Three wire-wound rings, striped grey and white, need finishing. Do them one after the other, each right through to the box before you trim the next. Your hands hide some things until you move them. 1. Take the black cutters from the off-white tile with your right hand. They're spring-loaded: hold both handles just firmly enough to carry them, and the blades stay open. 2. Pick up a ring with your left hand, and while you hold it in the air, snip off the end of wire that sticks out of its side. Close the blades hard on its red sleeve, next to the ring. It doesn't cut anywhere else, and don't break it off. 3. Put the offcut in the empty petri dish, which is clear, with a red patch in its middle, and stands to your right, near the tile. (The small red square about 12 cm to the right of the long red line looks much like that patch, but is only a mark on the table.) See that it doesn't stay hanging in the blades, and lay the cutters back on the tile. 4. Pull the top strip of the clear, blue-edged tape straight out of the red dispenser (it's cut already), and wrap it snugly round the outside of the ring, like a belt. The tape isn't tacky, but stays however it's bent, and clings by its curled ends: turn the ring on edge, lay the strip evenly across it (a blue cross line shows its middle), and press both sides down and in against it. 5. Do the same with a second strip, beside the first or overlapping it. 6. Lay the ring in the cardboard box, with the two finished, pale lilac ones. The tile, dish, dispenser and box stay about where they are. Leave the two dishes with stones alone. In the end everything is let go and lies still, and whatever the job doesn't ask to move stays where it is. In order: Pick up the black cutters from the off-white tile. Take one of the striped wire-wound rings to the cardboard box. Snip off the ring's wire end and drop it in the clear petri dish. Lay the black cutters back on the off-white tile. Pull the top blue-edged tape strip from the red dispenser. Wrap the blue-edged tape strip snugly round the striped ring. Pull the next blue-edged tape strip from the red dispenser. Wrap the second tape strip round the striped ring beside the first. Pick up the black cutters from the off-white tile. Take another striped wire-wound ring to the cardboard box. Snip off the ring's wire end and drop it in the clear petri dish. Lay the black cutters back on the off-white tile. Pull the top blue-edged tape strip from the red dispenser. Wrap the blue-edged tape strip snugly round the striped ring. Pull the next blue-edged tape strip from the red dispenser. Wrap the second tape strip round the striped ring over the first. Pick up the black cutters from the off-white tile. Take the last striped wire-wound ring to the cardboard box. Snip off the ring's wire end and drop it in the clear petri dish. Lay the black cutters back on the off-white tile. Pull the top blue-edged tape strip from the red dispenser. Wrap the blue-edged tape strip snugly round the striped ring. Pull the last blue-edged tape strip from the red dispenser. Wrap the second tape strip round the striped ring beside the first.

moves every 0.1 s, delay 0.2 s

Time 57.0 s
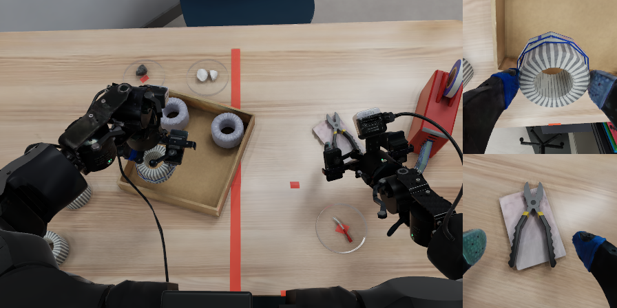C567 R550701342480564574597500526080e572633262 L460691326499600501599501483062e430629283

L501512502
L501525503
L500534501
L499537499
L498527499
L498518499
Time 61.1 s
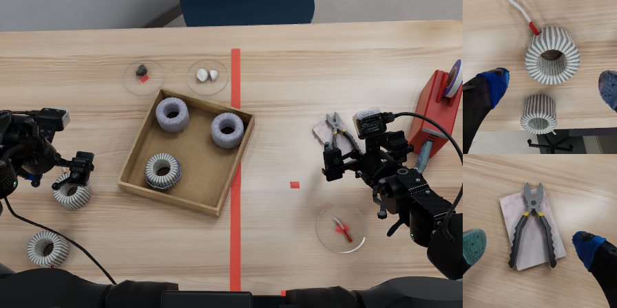C567 R550701342480564574596500526080e572633262 L416697320499600502599501486083e414623270

hold
hold
R500507501500501500495 L500508500
R500514502500501500495 L500516500
R500520502500501500495 L500521499
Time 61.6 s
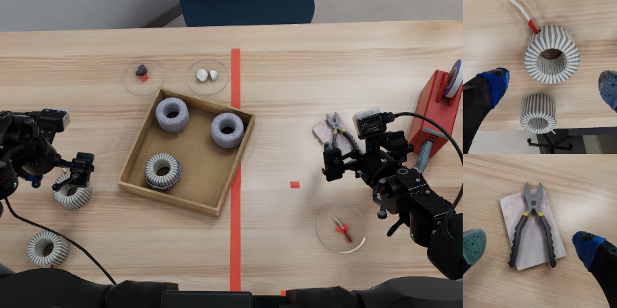C567 R550702342480564574597500526078e571634263 L416698319499600501599501486083e415624271

R501519504 L498522499
R501512505 L498517499
R501507505 L498511498
R501501505501500500470 L498505499499499500463
R500498504501500500470 L499502499499499500463
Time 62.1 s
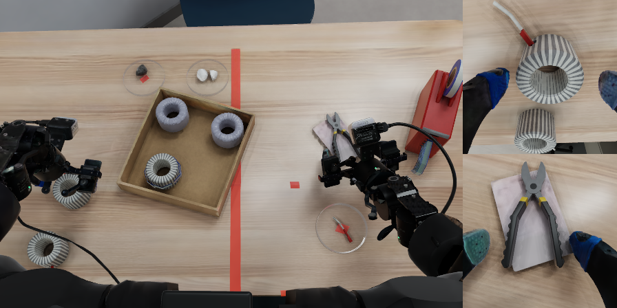C567 R550710342481564574597500525074e566637265 L417706319500600501599500486083e418627273

R499498503500500500482 L499500500500500500476
R499498503 L499500501501500500486
R500498503 L498500501500500500486
R500498503 L499499501500500500486
R499493502500499501507
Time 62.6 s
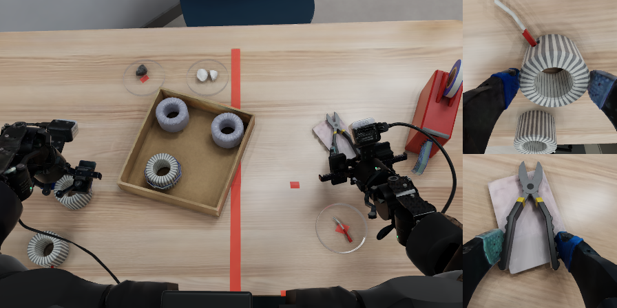C567 R551710342481564574597500525047e566637265 L417707319500600500599500486062e418627273

R499488501
R500480500500498501500 L499493500503502499490
R500477498498498502500 L499485500505505498490
R498476495498498502500 L499474500509509496490
R497476493498497502500 L502467501512511495490
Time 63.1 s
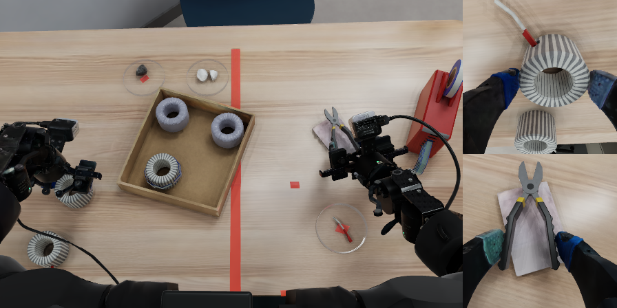C567 R550703343477565573596502529047e570634264 L417705319501600503599500483062e416625271

R495479488497496503500 L512470501513513494490
R495482484496496503500 L521476500513514494490
R493485481496496504500 L532485498513514494490
R492486480496495504500 L538490497512514494490
R495494484496497502500 L525495497507509496490
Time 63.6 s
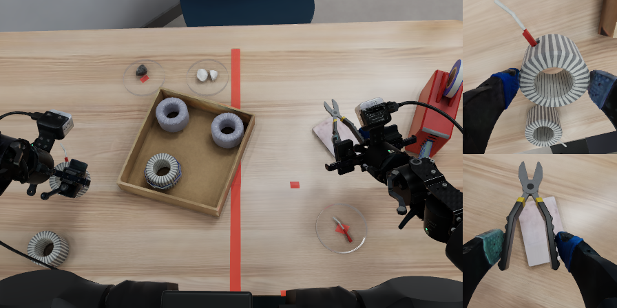C567 R547691340470565569594507534047e578628260 L423693320513596523593496462062e408618262

R495494484497497502500 L525495497508508496490
R493492480496496503500 L529494498510510496490
R496495484496497502500 L525496497507508496490
R495494484497497502500 L526496497507508496490e500504493
R493492480496496503500 L530494498510510496490
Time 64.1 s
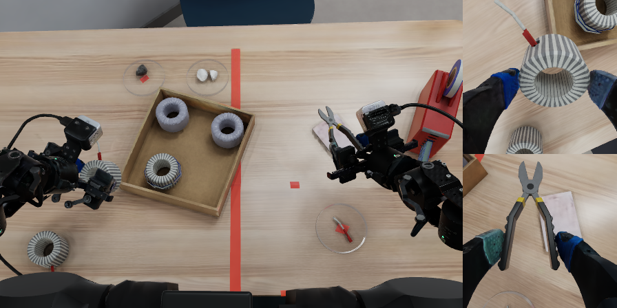C567 R544686333464567564591512539047e582623257 L438690319526590534585495447062e407616258

R495494483496497502500 L526494498508508496490
R495494484497497502500e504495490 L528495497508508495490
R493492480496496503500e505493489 L532494499511510495490
R495495484496497502500 L527495497507509496490
R495494484496497502500 L528495496507509496490
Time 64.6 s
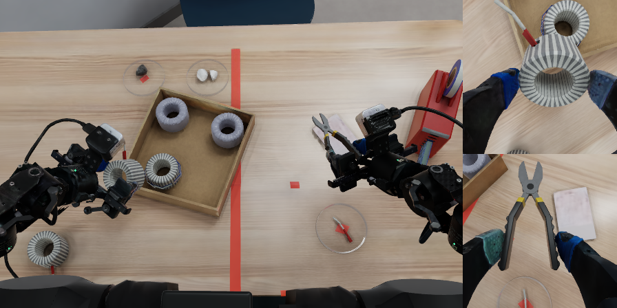C567 R541682327457568559588518544047e584619254 L449688318536582544576501435062e407618256

R493491481496496503500 L532494498510510495490
R495494484497497502500 L528495498507508495490
R494494484497497502500 L528496496507508495490
R493492480496496503500 L532493498511511495490
R495494484497497502500 L527494497507508495490
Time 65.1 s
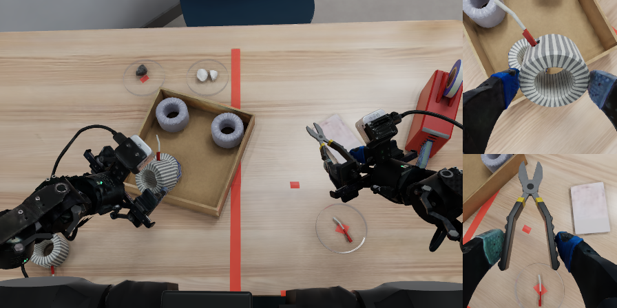C567 R538677321451569554585522548047e587614251 L461686317547574548566506425062e408621256

R494494484496497502500 L528495497507508495490
R493491481495496503500 L533493498511510495490
R495493485497497502500 L527495497507508495490
R495494484497497502500 L526495497507508496490
R493492480496496503500 L532493498511510496490
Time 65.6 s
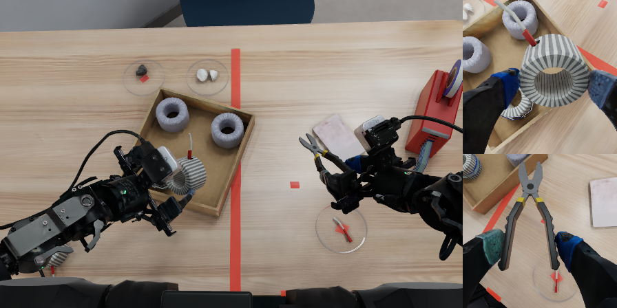C567 R535672314446569548581528552047e589608249 L476683316561562549555512417062e411626256

R495493485497497502500 L526495498507508495490e509514499
R493493485496496502500 L525494499507508495490e510514500
R492491482496496503500 L527494501510509496490
R494493485497497502500 L525495498507507496490
R494495487496497502500 L522495498506507496490
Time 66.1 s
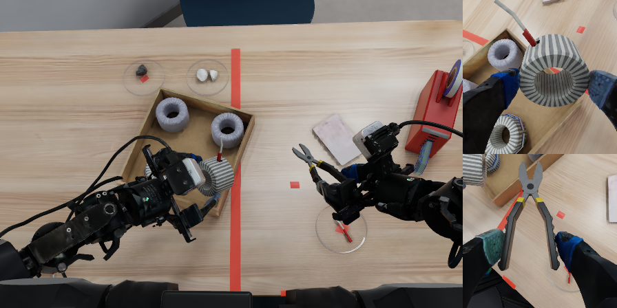C567 R532668308440568542576533555047e590604248 L489681315571551548542523412062e415631257

R492495488496496502500 L520495501507506497490
R493494489497496502500 L521494501507506496490
R494494491498497502500 L518495499505505496490
R493497496498498502500 L511497501504504498490
R492499500498498501500 L508497501503503499490
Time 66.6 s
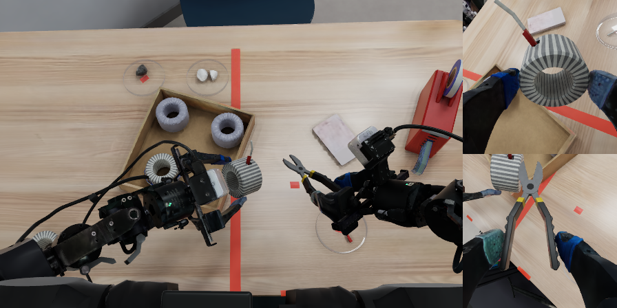C567 R528665303436568536572538558047e590601248 L499679314579542544534529411062e419635259

R491500503498498502500 L507497501503502499490
R492498505 L508497501503502498490
R495498505 L506497501502502499490
R495498505500499501500e498513499 L503497502
R495499507e497516499 L501498502
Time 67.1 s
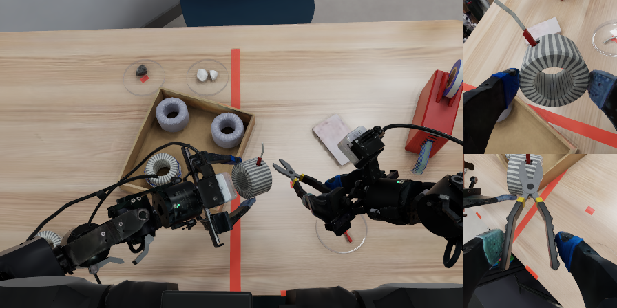C567 R525665303433568531570542558047e589604248 L502679313581539543532532411062e421636260

R497502503
R499504498
R500503498
R500503497
R501503497
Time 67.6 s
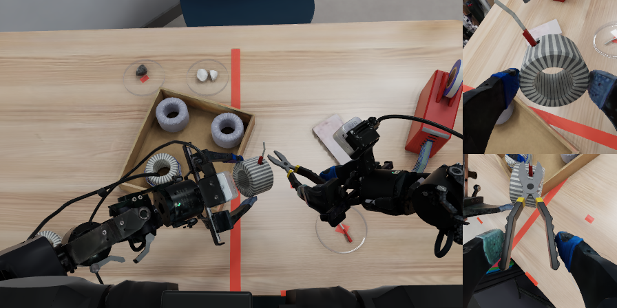C567 R523664305433567532569541560047e589608248 L503678314581539543531533411062e421636260

R501503497
R501502498
hold
hold
R496506500
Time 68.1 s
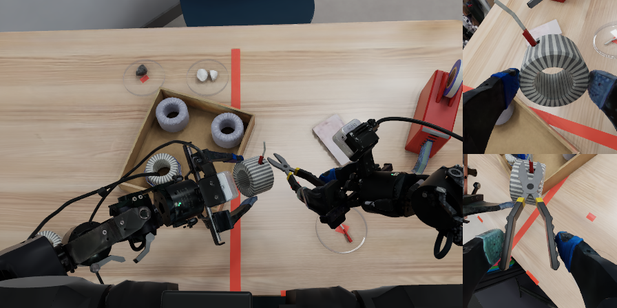C567 R523664305433567531569542559047e588609248 L503678314582539543531533411062e421636260

R492510501
R492509501
R493506502
R494505505
R492503505
R493501507
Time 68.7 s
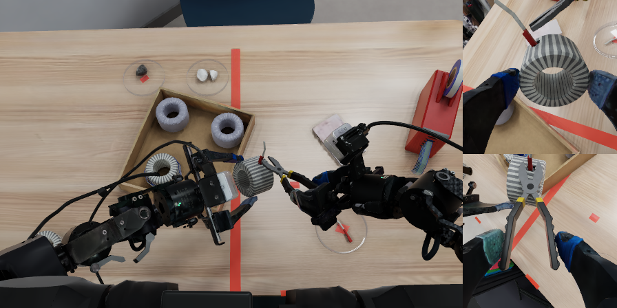C567 R520669305433568530569543558047e587614249 L503678314582539543531533411062e421636260

R495499508e494513500
R495499508e494514500
R495499507
R496502502499500501490
R499501501
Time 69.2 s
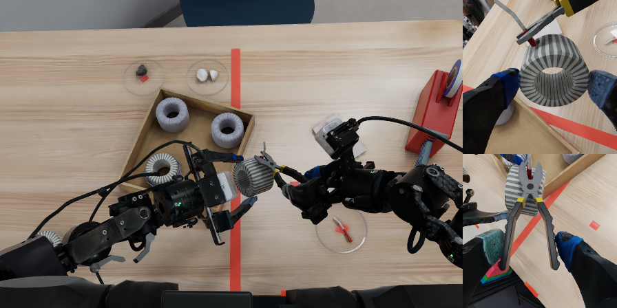C567 R518669308433567531569542559047e585619249 L503678314582539543531533411062e421636260

R500499502500500500460
R500499502501500500460
R499498502501500500471
R499498501501499500472
R499498501501499500472
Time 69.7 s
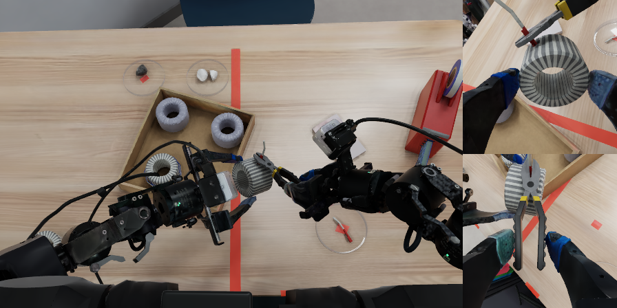C567 R518670308433567531569542558029e584620250 L502679314581540543531533411062e421636260

R499499501500500500472
hold
hold
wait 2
R501497502
R501495502
